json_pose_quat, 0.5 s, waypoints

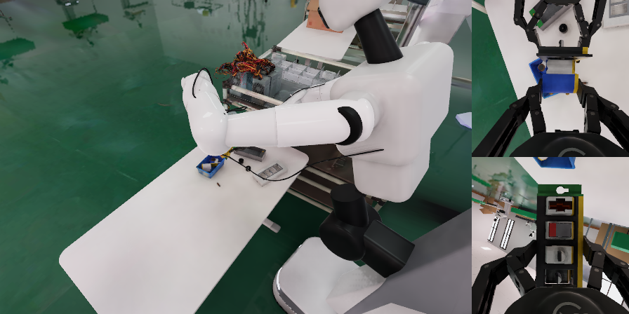R 500 129 213, 32 86 -38, -93 21 -31, 64. L 496 178 265, 22 -36 -90, -93 19 -31, 48. Camera -136 689 997, 50 -49 -71, -69 -72 0
{"right": {"position": [0.500, 0.129, 0.213], "rotation": [0.503, -0.583, 0.594, 0.235], "gripper": 0.064}, "left": {"position": [0.496, 0.178, 0.265], "rotation": [0.025, 0.596, -0.772, 0.217], "gripper": 0.048}}

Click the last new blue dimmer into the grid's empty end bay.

{"right": {"rotation": [0.503, -0.582, 0.594, 0.235], "gripper": 0.048}, "left": {"position": [0.493, 0.168, 0.262], "rotation": [0.020, 0.599, -0.772, 0.211], "gripper": 0.032}}
